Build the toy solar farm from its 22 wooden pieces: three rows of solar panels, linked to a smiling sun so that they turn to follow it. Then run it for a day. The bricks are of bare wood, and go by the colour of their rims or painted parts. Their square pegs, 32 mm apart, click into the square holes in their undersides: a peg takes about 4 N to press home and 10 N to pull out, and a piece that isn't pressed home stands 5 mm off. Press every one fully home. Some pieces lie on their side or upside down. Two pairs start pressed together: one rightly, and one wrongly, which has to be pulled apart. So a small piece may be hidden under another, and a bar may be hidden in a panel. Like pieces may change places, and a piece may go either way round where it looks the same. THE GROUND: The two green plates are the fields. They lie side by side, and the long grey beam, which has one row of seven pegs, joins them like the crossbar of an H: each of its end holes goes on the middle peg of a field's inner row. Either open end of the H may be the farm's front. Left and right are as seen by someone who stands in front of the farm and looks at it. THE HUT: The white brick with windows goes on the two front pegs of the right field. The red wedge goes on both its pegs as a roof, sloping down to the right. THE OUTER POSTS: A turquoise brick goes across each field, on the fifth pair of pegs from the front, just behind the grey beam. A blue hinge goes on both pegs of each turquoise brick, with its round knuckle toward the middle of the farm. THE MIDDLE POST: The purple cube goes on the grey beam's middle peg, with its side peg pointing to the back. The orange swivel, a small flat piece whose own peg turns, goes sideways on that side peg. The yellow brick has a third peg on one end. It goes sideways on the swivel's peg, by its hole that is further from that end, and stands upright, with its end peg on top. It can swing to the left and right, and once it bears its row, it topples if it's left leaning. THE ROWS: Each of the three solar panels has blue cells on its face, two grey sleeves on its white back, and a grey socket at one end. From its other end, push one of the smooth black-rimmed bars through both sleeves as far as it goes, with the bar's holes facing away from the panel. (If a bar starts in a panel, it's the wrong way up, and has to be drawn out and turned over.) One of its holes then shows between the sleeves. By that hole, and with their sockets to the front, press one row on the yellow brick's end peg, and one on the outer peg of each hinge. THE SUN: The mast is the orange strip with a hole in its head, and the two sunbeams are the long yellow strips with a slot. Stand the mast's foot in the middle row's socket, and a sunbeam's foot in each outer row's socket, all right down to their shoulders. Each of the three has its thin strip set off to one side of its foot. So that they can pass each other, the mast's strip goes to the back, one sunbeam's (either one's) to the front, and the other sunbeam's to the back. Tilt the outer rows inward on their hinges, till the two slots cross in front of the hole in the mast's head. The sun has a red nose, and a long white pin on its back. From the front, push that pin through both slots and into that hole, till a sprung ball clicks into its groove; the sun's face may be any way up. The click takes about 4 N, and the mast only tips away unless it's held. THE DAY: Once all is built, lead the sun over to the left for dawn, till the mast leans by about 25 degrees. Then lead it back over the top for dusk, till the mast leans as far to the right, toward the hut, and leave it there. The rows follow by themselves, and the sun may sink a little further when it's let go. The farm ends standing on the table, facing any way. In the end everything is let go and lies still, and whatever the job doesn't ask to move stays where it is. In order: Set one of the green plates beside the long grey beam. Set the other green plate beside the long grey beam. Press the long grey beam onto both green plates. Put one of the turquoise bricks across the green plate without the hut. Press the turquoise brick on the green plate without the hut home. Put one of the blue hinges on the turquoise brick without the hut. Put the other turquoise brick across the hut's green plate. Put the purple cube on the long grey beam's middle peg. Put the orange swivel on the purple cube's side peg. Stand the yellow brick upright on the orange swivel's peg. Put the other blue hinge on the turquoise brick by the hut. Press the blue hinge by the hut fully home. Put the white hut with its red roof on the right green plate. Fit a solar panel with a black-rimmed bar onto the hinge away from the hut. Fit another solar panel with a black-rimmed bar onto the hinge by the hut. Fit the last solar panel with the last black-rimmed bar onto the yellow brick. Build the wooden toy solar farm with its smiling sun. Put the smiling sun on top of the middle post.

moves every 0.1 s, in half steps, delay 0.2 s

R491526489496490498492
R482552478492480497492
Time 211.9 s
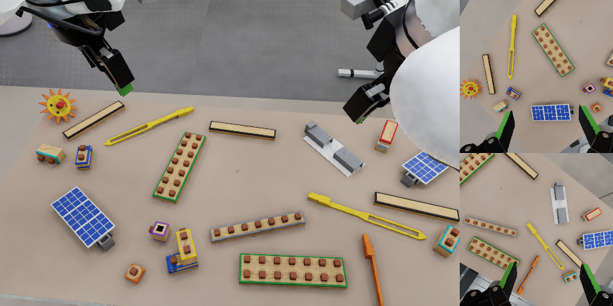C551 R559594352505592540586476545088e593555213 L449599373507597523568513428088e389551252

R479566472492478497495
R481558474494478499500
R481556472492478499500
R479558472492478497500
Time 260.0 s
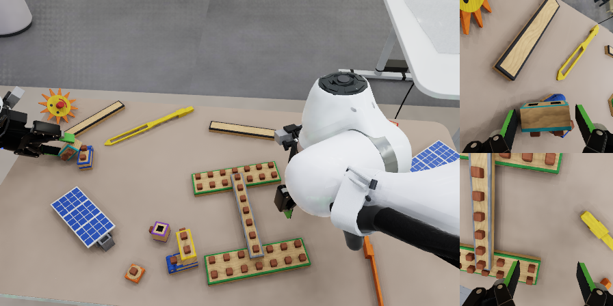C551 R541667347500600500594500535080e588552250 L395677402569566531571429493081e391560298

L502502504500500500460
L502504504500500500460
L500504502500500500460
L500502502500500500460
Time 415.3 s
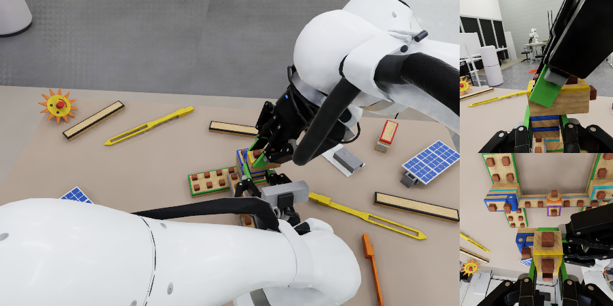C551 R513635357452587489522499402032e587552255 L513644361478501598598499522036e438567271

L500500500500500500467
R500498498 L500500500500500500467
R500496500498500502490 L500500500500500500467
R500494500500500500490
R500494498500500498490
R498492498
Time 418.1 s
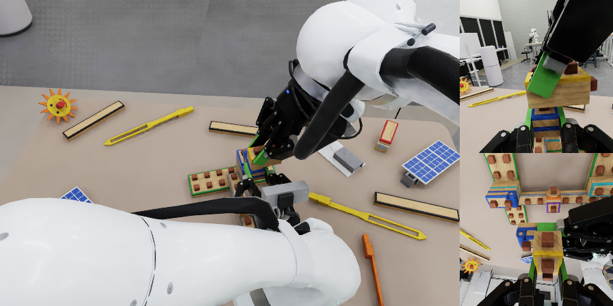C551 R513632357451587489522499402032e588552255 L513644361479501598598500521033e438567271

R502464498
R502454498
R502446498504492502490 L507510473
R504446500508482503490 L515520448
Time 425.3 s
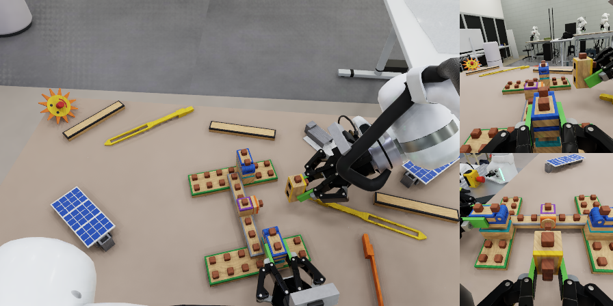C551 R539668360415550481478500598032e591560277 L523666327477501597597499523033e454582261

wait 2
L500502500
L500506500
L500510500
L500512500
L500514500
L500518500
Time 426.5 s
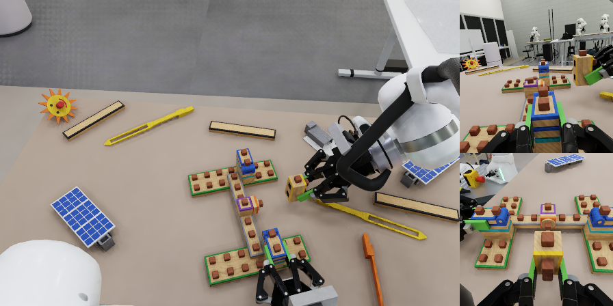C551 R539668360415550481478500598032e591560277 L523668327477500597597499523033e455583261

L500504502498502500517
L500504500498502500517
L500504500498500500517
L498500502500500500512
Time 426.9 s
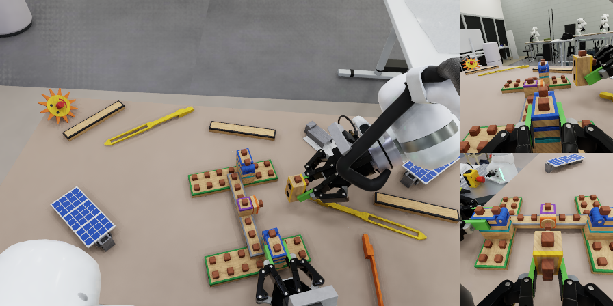C551 R539668360415550481478500598032e591560277 L523668327478500598598499522035e455583261

L500496502
hold
hold
hold
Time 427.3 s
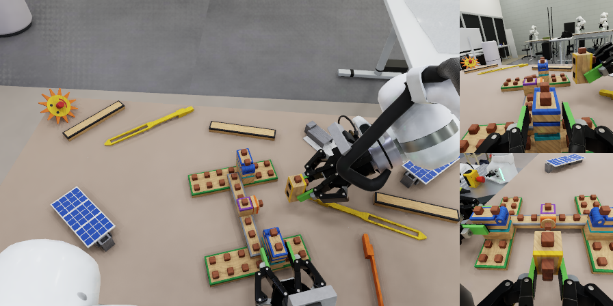C551 R539668360415550481478500598032e591560277 L523668327478501598598499522050e455582261

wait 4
L506498477496500500500
L509498455492500499500
L508492461475498494500
L503488486465496494500
L499486510459496492500
L497490508461498494500
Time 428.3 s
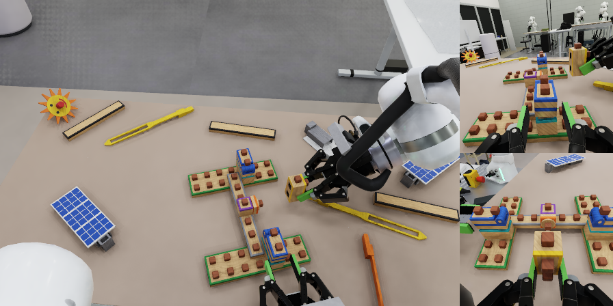C551 R539668360415550481478500598032e591560277 L525667320478512597598500522050e452579260

L498498498461500494500
L498494500461500492500
L497490506461498492500
L497492506461498494500
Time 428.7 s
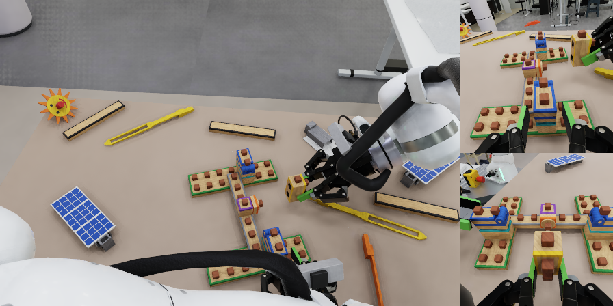C551 R539668360415550481478500598032e591560277 L525665321478540589597501523050e441569265

L500494502461498494500
L500492504461498492500
L498490504461500492500
L498492504461500492500
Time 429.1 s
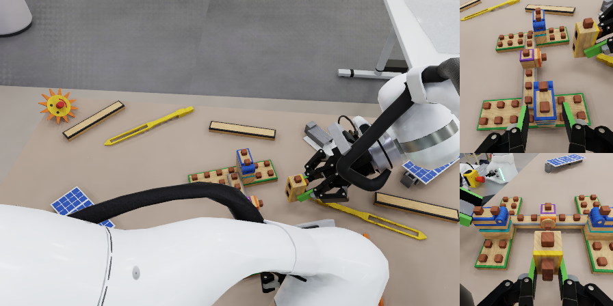C551 R539668360415550481478500598032e591560277 L525662323480565573597503524050e432563269

L498492502461498494500
L500492502461498494500
L502490504461498492500
L500490504461500492500
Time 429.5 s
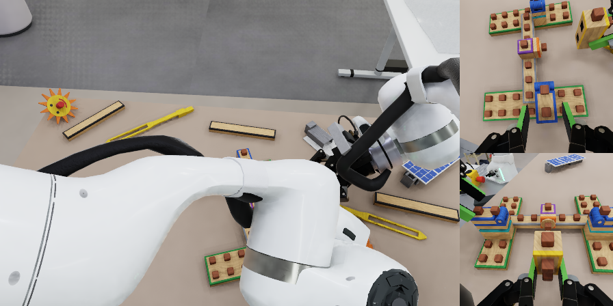C551 R539668360415550481478500598032e591560277 L524660324483584552597505524050e425560272

L500490504461500492500
L502488504461498492500
L502488504461498494500
L502488504459500494500
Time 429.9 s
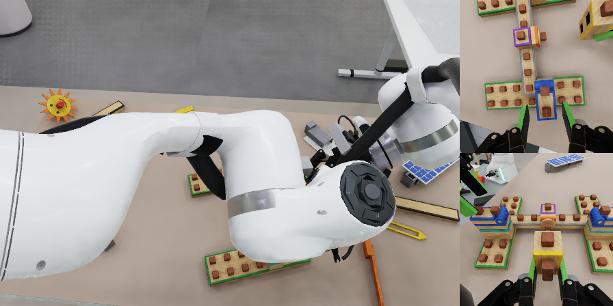C551 R539668360415550481478500598032e591560277 L524658325488596526597505523050e422559275

L505498506469500495500
L503506510479500496500
L502508504486500497500
L504502500492498499500
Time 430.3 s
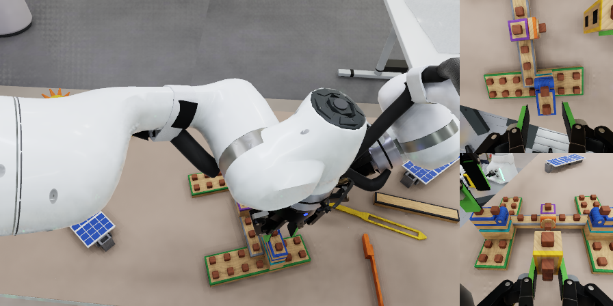C551 R539668360415550481478500598032e591560277 L523656327492600503597507522050e422559278

hold
L504498496
hold
hold
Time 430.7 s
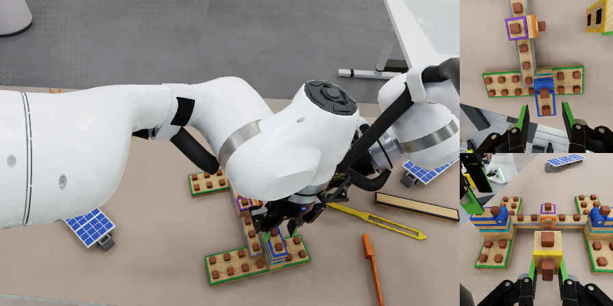C551 R539668360415550481478500598032e591560277 L524657327493600498597507523050e423560280

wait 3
L498520498501500494500
L496536498503502488500
L492544497503502486500
L492526497501500490500
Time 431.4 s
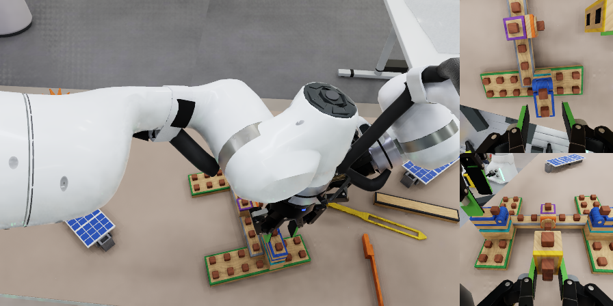C551 R539668360415550481478500598032e591560277 L524659327495600499597505523050e423560279

L498514498
L500514500
L500518500
L502518500
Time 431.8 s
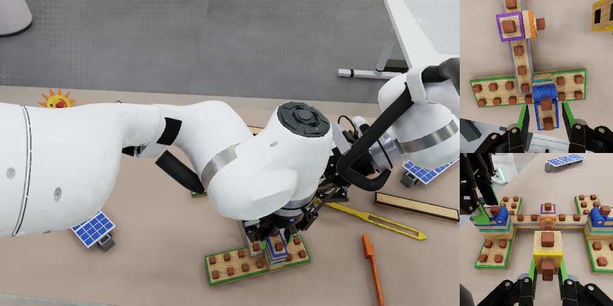C551 R539668360415550481478500598032e591560277 L523665327500600500597500522050e420559279

L500514500
L500514502
L500510502
L500506502
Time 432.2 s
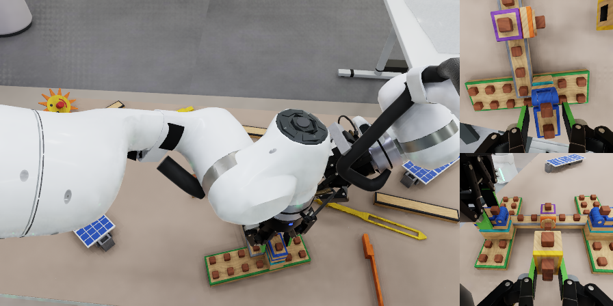C551 R539668360415550481478500598032e591560277 L523668327500600499597500522050e421559279

L498504502
L498502500502500500490
L500502500502500500490
L500500500500500500460
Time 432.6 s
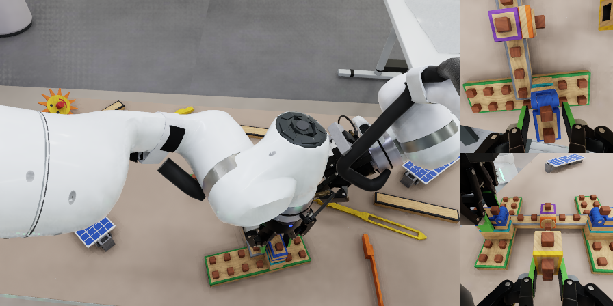C551 R539668360415550481478500598032e591560277 L523669327500600499597500522049e422560280

L500500500500500500460
L500500502500500500462
L500502500500500500468
L500502500500500500468
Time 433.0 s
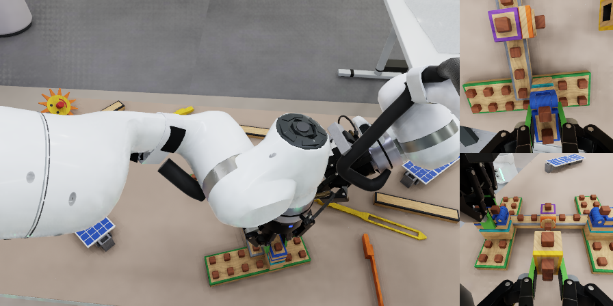C551 R539668360415550481478500598032e591560277 L523669327500600500597500522033e422560279

L500502500500500500468
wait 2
L500504500502500498490
L498506500504500496490
L498508500
L498510500
L496512498
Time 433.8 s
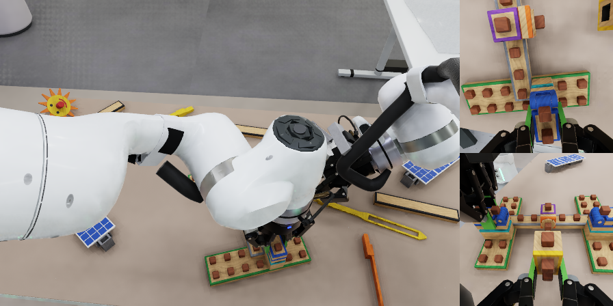C551 R539668360415550481478500598032e591560277 L523670327502600501597498522032e421559279

L496516498
L496514498
L498508498
L498504500
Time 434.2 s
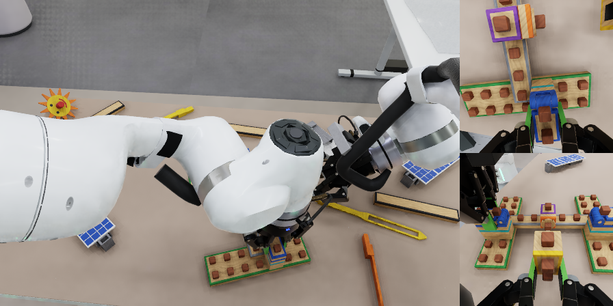C551 R539668360415550481478500598032e591560277 L523671327503600501597497522033e421559279

L500500500
L500500500500500500517
L500500500500500500517
L500500500500500500517
L500498500500500500511
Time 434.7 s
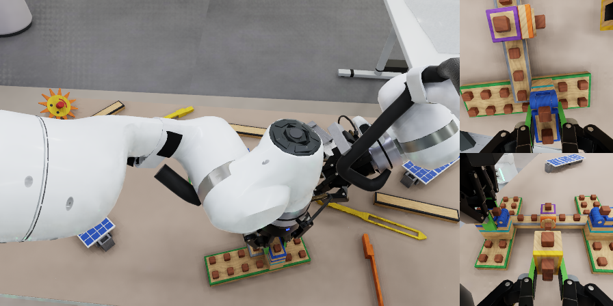C551 R539668360415550481478500598032e591560277 L523671327503600501597497522035e421559279

hold
hold
hold
hold
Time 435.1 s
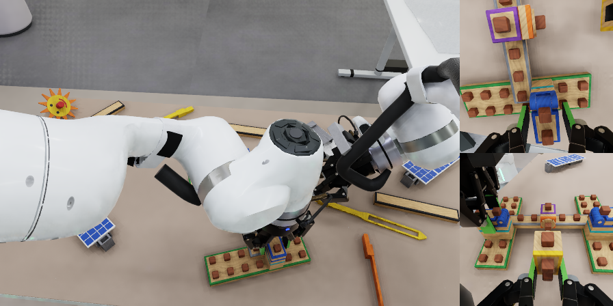C551 R539668360415550481478500598032e591560278 L523671327503600501597497522049e421559279

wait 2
R479514496 L500494500
R459530492 L500488500
R441532490 L500474500
R441520492502500500490 L500466498
R470502497 L498454498
R494500499 L498448498
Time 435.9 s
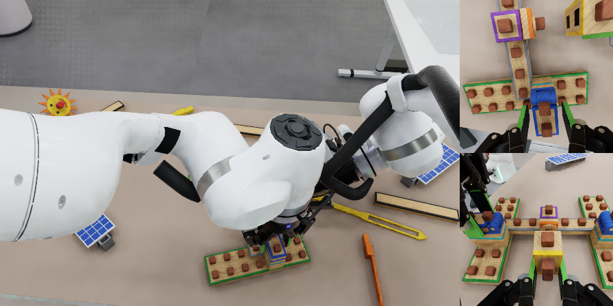C551 R530673358416550481478500598032e589561279 L523667327503600502597497522049e420558278

R506498501 L491470507501514494460
L483496514505528487460
L476514517504532483460
L475508515506532483463
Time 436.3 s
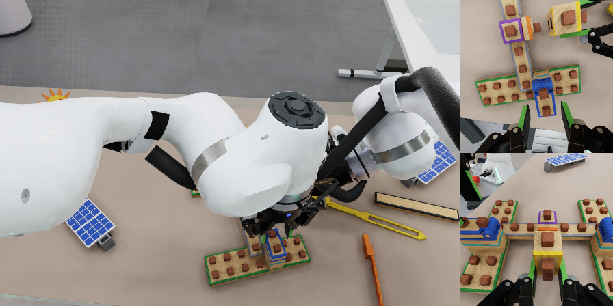C551 R528673357416550482478499598032e588561278 L522659328505600503599495514042e416556276

L479500514509532485472
L480504516509532485482
L478508516509532485492
L478506518511532485500
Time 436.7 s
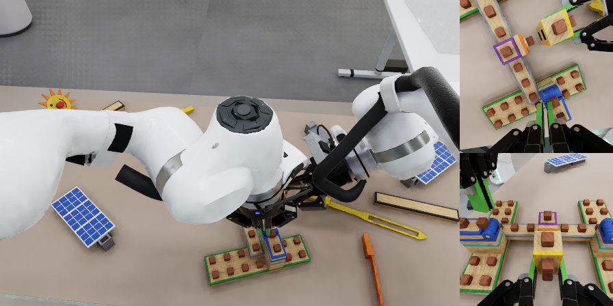C551 R528673357415550482478499598032e588561278 L517660331517598505598484489004e409554273

L478504516513532485500
L479504514511532485500
L478504516513530485500
L480504516514530484500
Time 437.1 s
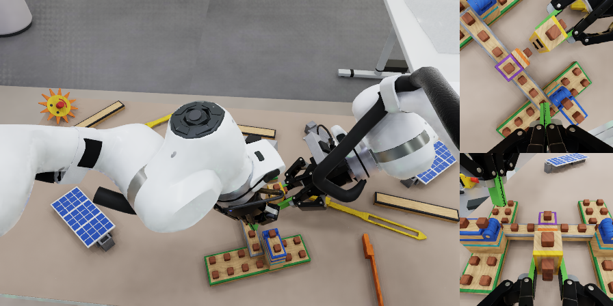C551 R528673357416550482478499598032e588561278 L513661335529595508590476464000e404552270

L479504514515530486500
L479504514515530486500
L480502516517530486500
L479504514519528486500
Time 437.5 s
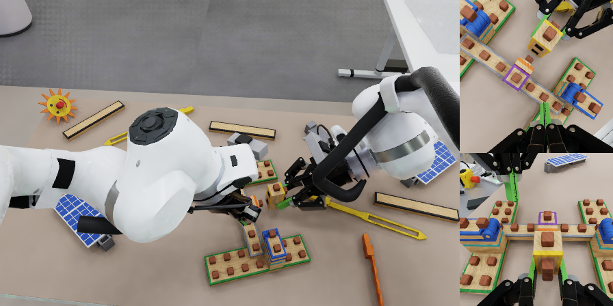C551 R528673357416550482478499598032e588561278 L508662338540591509576473441000e401552268

L477504514519528486500
L480502516519528486500
L480502516521528486500
L480502518523526488500
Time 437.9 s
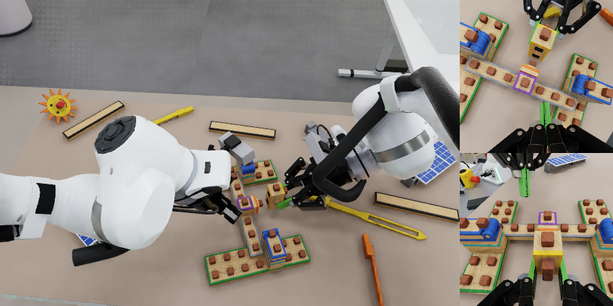C551 R528673357416550482478499598032e588561278 L504662342551585512558476422000e398551268

L480506516523526488500
L480504518523526488500
L480504518523524488500
L484504518521522488500
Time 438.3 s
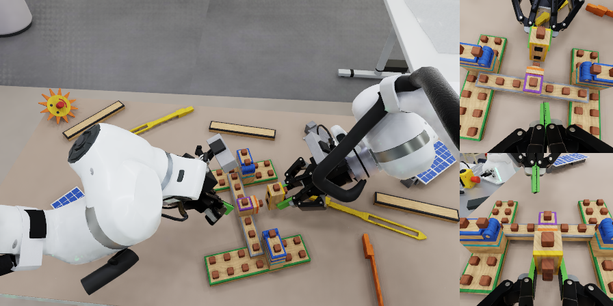C551 R528673357416550482478499598032e588561278 L499663345560579514539486409000e396551269

L489502511513514493500
L499506510508506495500
L505510508506504497500
L505514510504504498500
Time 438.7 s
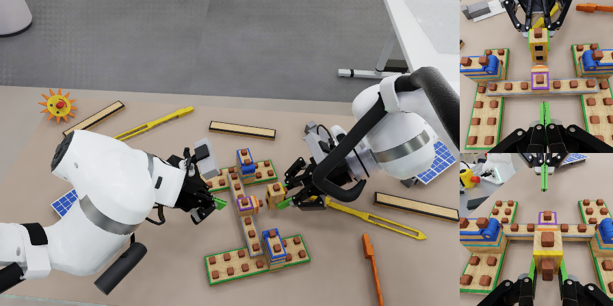C551 R528673357416550482478499598032e588561278 L496664348567573515526496403000e395551271

L503514512504504498500
L503512512504504498500
L503510508
L503506506
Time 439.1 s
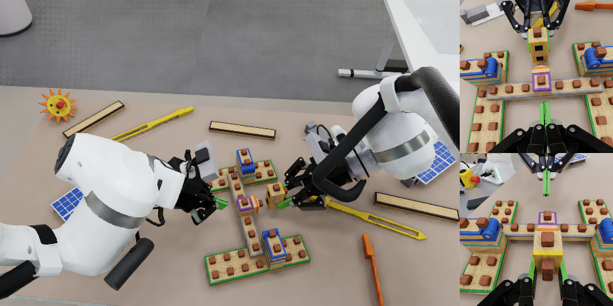C551 R528673357416550482478499598032e588561278 L497666349569571515522499403000e397552272

hold
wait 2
R496500498 L509512505
R492500497 L519522506
R489500495 L523524506
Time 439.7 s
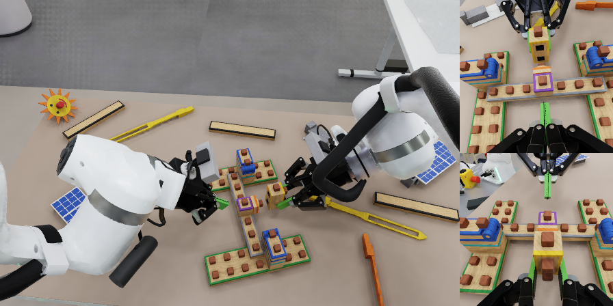C551 R528673357416550482478499598032e588561278 L498667350569570515522499402000e399552273

R490500497 L519516504502500500500
R494500499 L508506501
R496500498 L506506501
R496498498 L508508501
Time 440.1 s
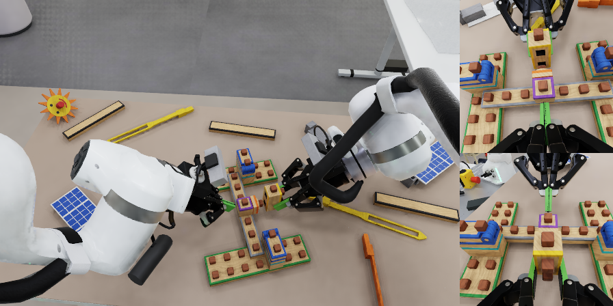C551 R526673357416550481478499597032e588561278 L501671351569570515522499402000e405553275

R494498497 L510512503
R492498497 L508510503
R494498497 L506506501
R494498497 L504502502
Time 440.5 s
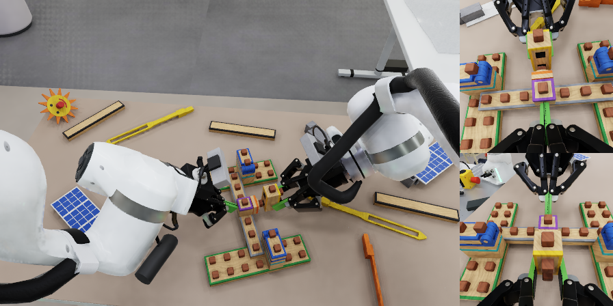C551 R525673357416550481478499597032e588561278 L503673351569570515522500402000e407554275

R492498497
R494498497
hold
hold
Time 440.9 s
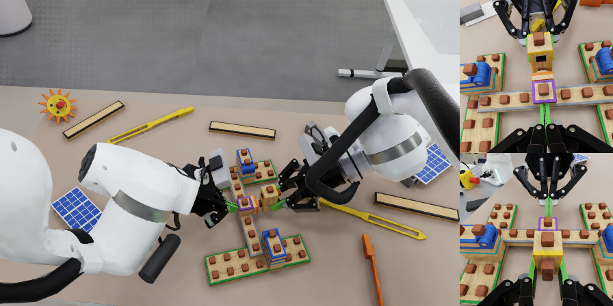C551 R524673357416550481478499597032e587561278 L503673352570570515522500402000e408554275

hold
hold
hold
hold
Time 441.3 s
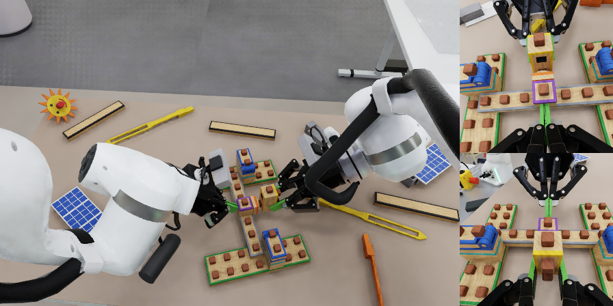C551 R524673356416550482478499598032e587560278 L503673352570570515522500402000e408554276

R496498498
R492498499
R486500497
R484498498
R482498498
R488498499
